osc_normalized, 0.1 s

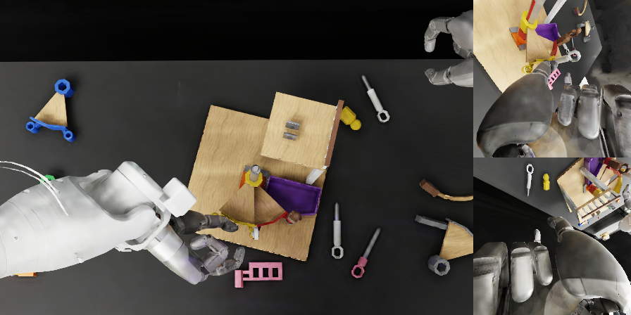R 583 -268 250, 2 26 -97, -100 6 0, 30, tips -50 -75 196, -46 -113 196, -26 -77 96, -8 -80 90, 10 -86 79. L 303 34 137, 28 -85 -44, -95 -31 0, 27, tips -47 77 193, -45 112 194, -25 79 99, -6 81 93, 14 87 84. Camera 260 33 1030, 20 0 -98, 2 -100 0

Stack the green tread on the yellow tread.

[0.000, 0.000, 0.000, 0.000, 0.000, 0.000, 0.35, 0.000, 0.000, 0.000, 0.000, 0.000, 0.000, 0.000, 0.000, 0.000, 0.000, 0.000, 0.000, 0.000, 0.000, 0.000, -0.006, 0.009, 0.004, 0.000, 0.000, 0.000, 0.39, 0.000, 0.000, 0.000, 0.000, 0.000, 0.000, 0.000, 0.000, 0.000, 0.000, 0.000, 0.000, 0.000, 0.000, 0.000]
